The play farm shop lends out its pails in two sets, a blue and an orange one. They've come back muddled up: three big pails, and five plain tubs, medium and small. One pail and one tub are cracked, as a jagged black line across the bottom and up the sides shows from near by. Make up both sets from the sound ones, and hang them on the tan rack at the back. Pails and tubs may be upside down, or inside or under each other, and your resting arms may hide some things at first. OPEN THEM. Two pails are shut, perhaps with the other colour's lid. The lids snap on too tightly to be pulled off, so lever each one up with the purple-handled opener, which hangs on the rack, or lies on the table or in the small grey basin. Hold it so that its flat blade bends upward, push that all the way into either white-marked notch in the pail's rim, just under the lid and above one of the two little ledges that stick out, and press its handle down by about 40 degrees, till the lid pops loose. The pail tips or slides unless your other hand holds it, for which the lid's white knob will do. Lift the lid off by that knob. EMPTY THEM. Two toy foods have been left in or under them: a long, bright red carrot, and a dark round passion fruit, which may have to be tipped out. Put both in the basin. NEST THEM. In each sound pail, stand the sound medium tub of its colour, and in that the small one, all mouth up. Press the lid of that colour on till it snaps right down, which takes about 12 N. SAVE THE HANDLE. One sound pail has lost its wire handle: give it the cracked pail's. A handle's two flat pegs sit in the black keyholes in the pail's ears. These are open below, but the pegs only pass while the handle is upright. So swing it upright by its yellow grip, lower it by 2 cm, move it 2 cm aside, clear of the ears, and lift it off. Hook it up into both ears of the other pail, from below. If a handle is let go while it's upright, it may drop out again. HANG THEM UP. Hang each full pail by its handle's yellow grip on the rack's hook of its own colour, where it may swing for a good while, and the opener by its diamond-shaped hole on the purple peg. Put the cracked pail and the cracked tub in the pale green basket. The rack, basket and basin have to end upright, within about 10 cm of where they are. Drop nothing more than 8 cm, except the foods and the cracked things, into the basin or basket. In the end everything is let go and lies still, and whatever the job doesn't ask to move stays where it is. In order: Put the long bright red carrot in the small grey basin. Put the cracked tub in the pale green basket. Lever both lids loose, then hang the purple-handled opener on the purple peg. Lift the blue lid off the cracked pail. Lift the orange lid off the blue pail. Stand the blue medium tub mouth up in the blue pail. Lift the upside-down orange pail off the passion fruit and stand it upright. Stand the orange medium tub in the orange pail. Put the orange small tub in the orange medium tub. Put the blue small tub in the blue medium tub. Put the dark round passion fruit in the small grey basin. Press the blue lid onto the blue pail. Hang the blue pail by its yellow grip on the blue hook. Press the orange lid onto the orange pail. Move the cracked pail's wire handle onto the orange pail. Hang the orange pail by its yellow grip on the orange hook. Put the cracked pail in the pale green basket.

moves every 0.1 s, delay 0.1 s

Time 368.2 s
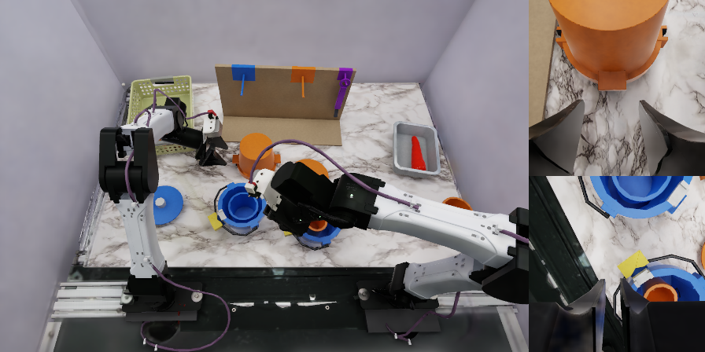C561 R512673308448583523541501591015 L473704377589545500500499400057

L502496501
L501495502
L501496502
L501496502
L501497502
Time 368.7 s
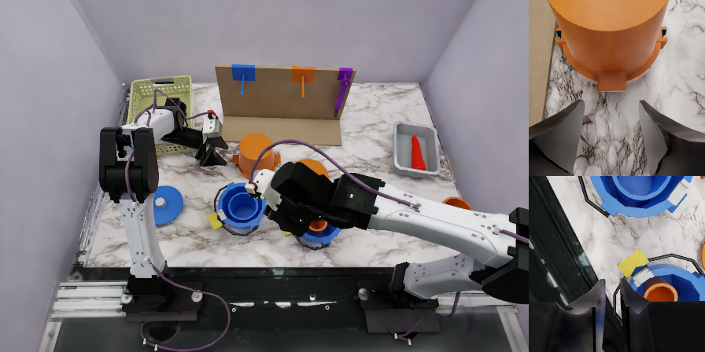C561 R512674308449583522541501591015 L473704377590544500500499400057

L500497502
L500498502
L500498502
L499498502
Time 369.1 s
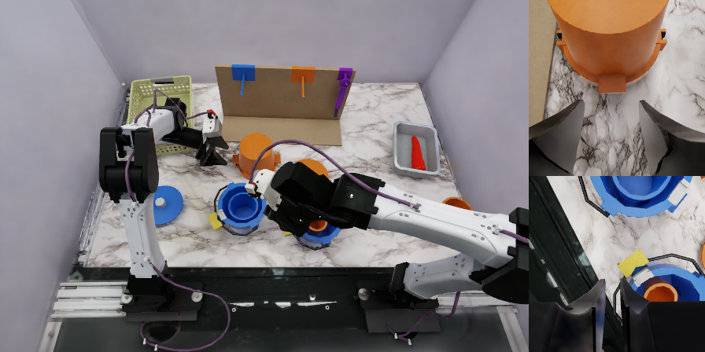C561 R512674308449583522541501591015 L473704377590543500500499400057

L499498502
L500498502
hold
hold
hold
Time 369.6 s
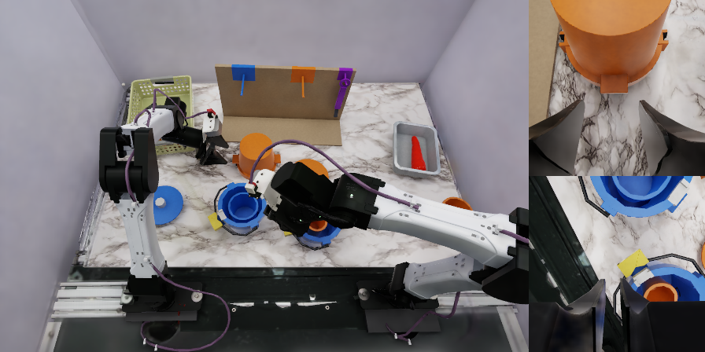C561 R512674308449583522541501591015 L473703378590543500500500400057

L502503500
L505505499
L509510499
L513514497
L512514494497500500500
L511516492495499501500
L509514494496499501500
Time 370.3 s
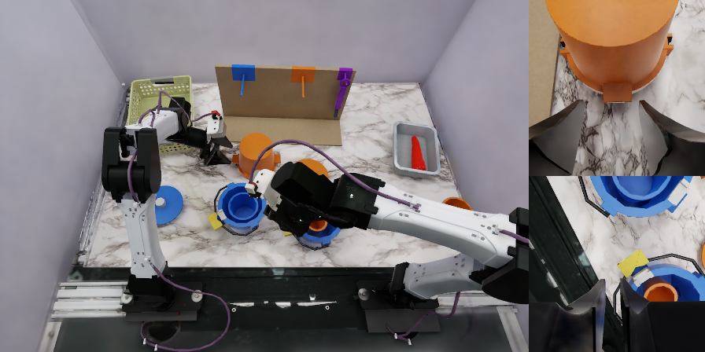C561 R512674308449583522541501591015 L477704379590543500499503400057

L507514493495499501500
L507514493495499501500
L507514493495498501500
L507516492495498501500
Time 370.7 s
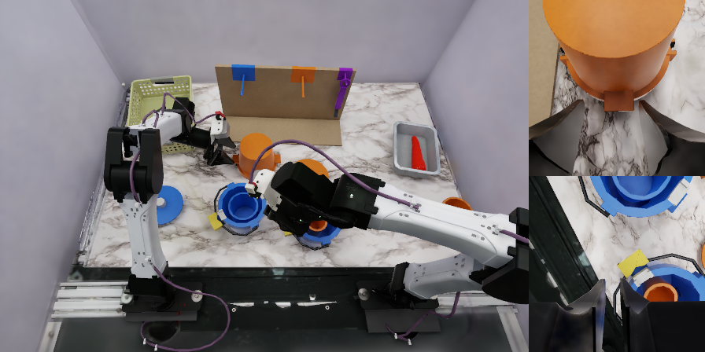C561 R512674308449583522541501591015 L479705379591542500499504400057

L508516492495498501500
L507513494496499501500
L505511495496499501500
L503510494496499502500
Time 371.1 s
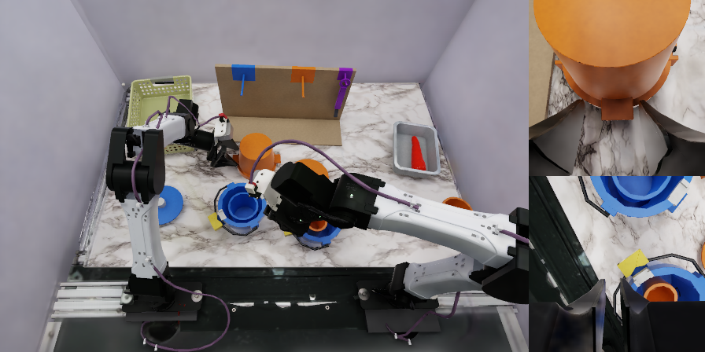C561 R512674308449583522541501591015 L481707379591542500499503400057

L501510493496499502500
L500510493496499502500
L500510493496499502500
L500510493495498502500
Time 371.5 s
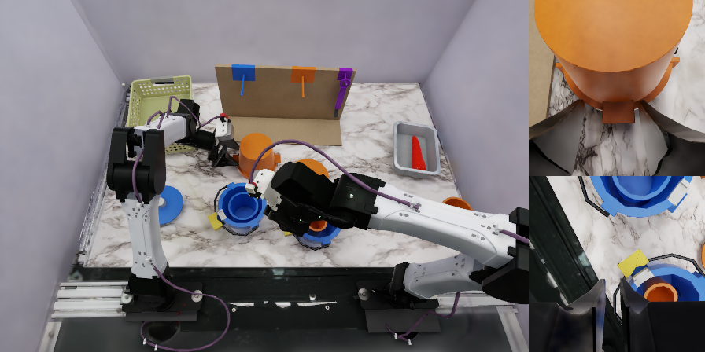C561 R512674308449583522541501591015 L482707379591542500499503400057

L500509494496499502500
L499507495497499502500
L499504499
L498503500
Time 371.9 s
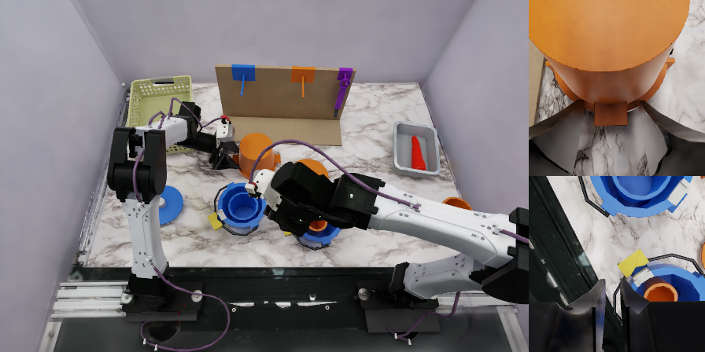C561 R512674308449583522541501591015 L482709377591542499499499400057

L498502500
hold
hold
hold
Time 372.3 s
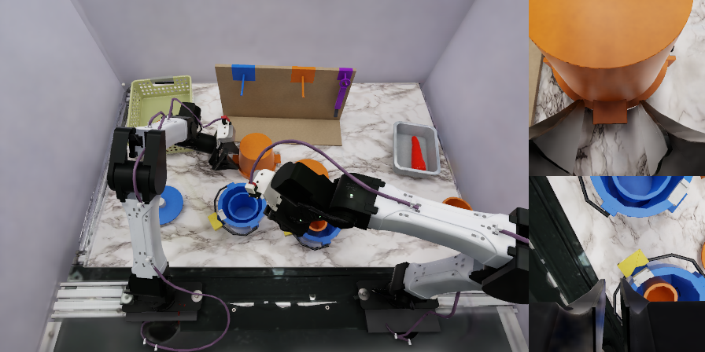C561 R512674308449583522541501591015 L482710377590544499500499400057

hold
hold
L500500500500500499460
L500499500500500499460
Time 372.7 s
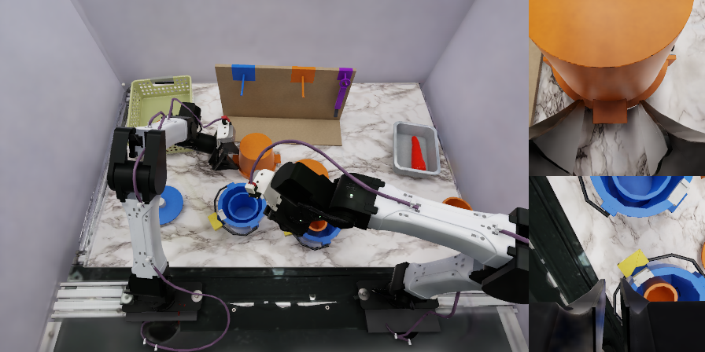C561 R512674308449583522541501591015 L482710377590544499500499400047

L500499500500500499460
L500499500500500499469
L500499500500500499469
L500499500500500499469
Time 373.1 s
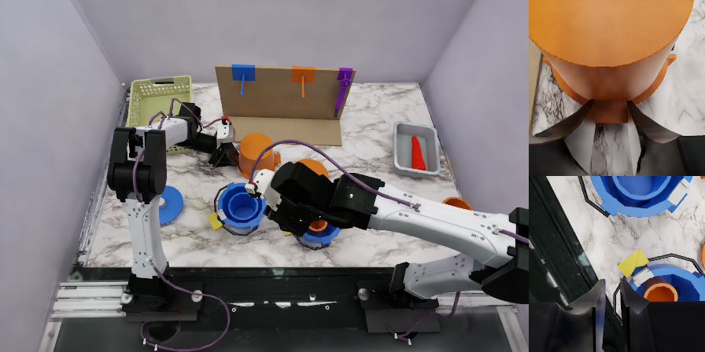C561 R512674308449583522541501591015 L482710377590544499500499400032

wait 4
L500496500
L501493500
L501488500500500497490
L501482500500500496490
L501475500500500495490
L502469500500501495490
L502457501501501495490
L502446502502501495490
L503436504504500495490
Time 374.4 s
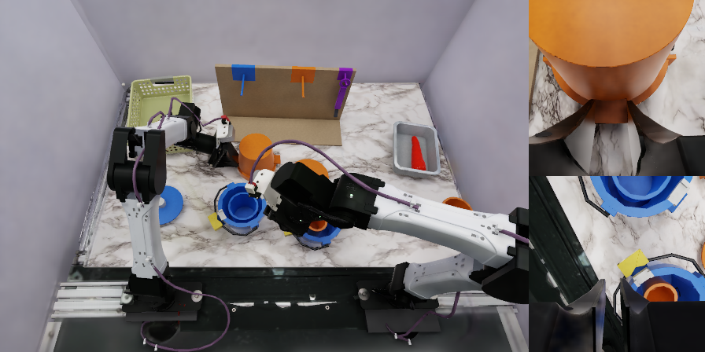C561 R512674308449583522541501591015 L481709375590544498500494400032

L503428506506501495490
L503423506507500495490
L503423506506501495490
L503433502505501495490
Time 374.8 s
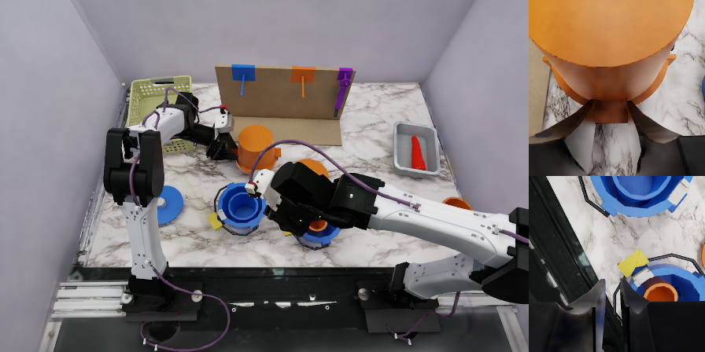C561 R512674308449583522541501591015 L481698377590544498500495400032

L503442500504501495490
L502454498504501495490
L502460498504501495490
L503462500506501494490
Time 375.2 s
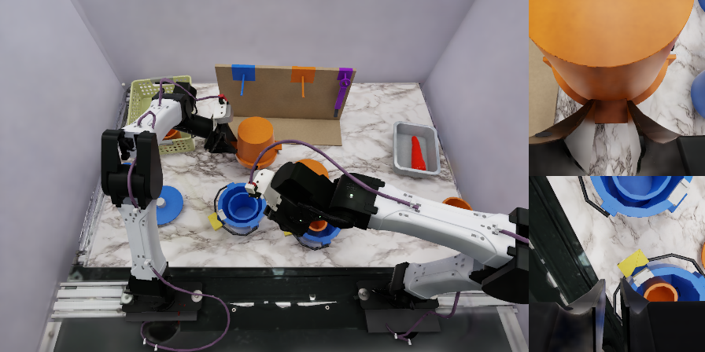C561 R512674308449583522541501591015 L481691376590544497500493400032

L503463503507501494490
L503463504508501494490
L503463504508501494490
L503465503508501495490
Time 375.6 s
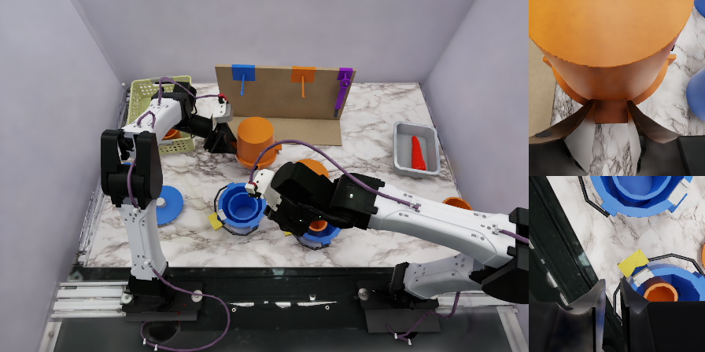C561 R512674308449583522541501591015 L481690376590543497500493400032

L503474502506501496490
L502488500503500498490
hold
L500510500
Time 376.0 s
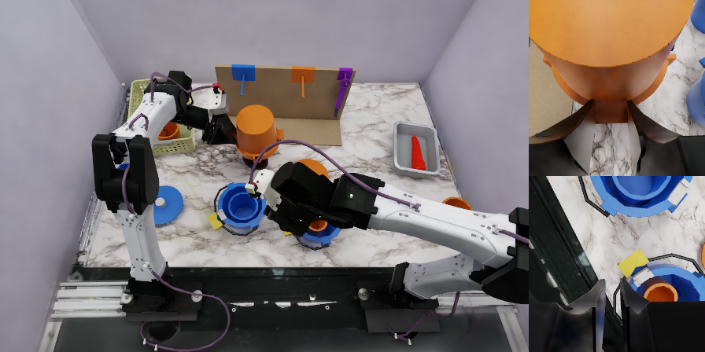C561 R512674308449583522541501591015 L482679377592539500499501400032

L499511499497500501490
L499510499497500501490
L499510499
L499510499
L499510499
L499510499
L499509499
L499508499
L499505499
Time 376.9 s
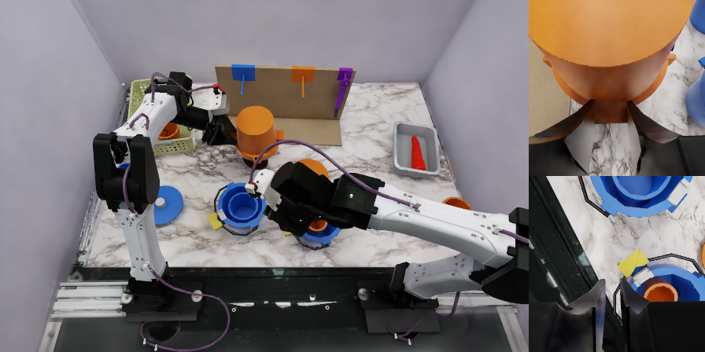C561 R512674308449583522541501591015 L482681377592539499499499400032

L500502499
L500501500
hold
hold
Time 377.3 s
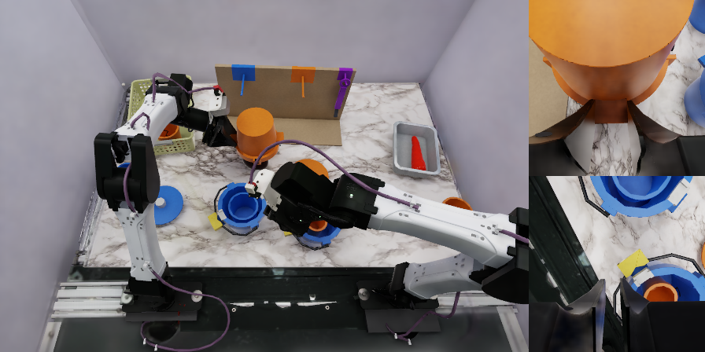C561 R512674308449583522541501591015 L482682377592539499499498400032

hold
R502498502504501501529 L501498500497499501490
R504496505508502503529 L503497498493498501490
R510491510514505506522 L507493495486496502490
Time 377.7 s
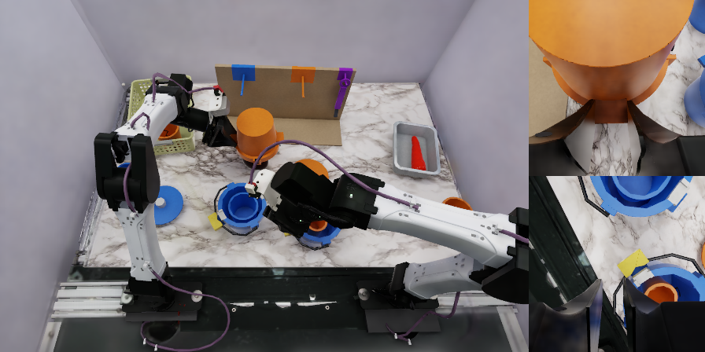C561 R512675309450583523542500591042 L482682377592539499499498400032

R514481515520507509500 L511488494481495502490
R516471520525508513500 L514484493477494502490
R515466523528508514500 L518480491476494503490
R515468525529508513500 L520479488474493503490
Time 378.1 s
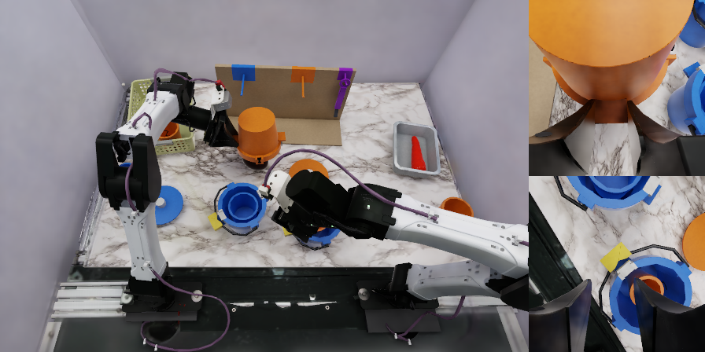C561 R519672312447574540548488587043 L485679375592539496504481402032

R515470526528508512500 L520479487473493503490
R516470527528508512500 L519479488473493503490
R517468527529509513500 L519478489474493504490
R518466527529509513500 L519479489474493504490
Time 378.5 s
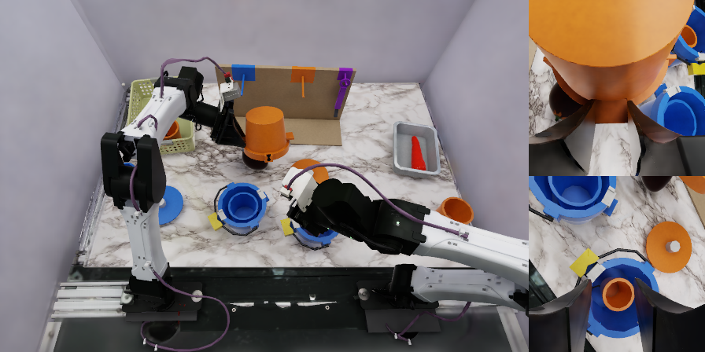C561 R525668318444558559555472579043 L490675371592539491510457410032

R518464527529510513500 L520479487473493504490
R518463528529510513500 L520479487473493503490
R519463528529510514500 L520478487473493503490
R521463528529511514500 L520477488474492503490
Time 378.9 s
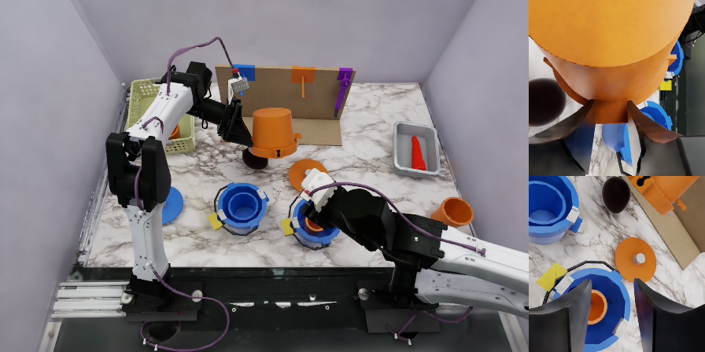C561 R531663324444537574563460567043 L495670366591539487516437424032

R522460527529511514500 L521476488474493503490
R521458526529510514500 L522475488474493502490
R521458524529510515500 L522472488475493501490
R521459523529510515500 L522473488475493501490
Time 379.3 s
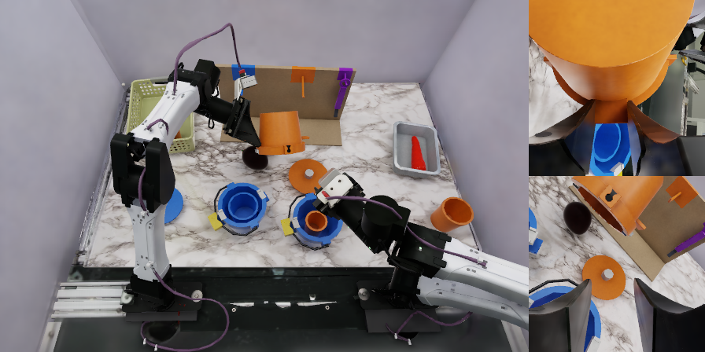C561 R538658331449513585572452550043 L500666363591539483523421443032

R521458520529509515500 L522472488475493500490
R519458518529508515500 L523469488476493500490
R517458514528507515500 L524466489477494499490
R509464512522503512500 L524464489478494498490
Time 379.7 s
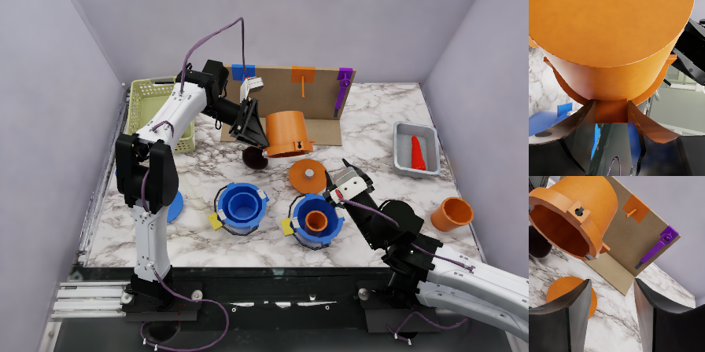C561 R545653338459488590581449530043 L505664359590539480531411468032

R502469510517501510500 L523462489480494497490
R499473506512499507500 L518465492487495496490
R497479503509498506500 L516465492488496495490
R498482502507497505500 L514466490490496495490
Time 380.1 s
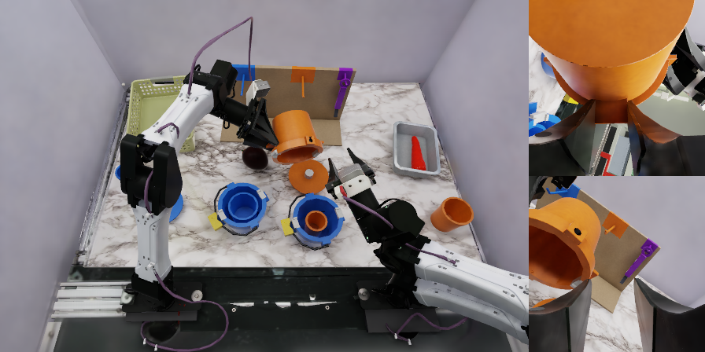C561 R545649341461478590583450524043 L509661357590537478535407489032

R498486503505498504500 L514465489490497495490
R497489503504498503500 L512465489494498495490
R496489501503498503500 L511465490495499494490
R497488501503498503500 L510466490495498494490
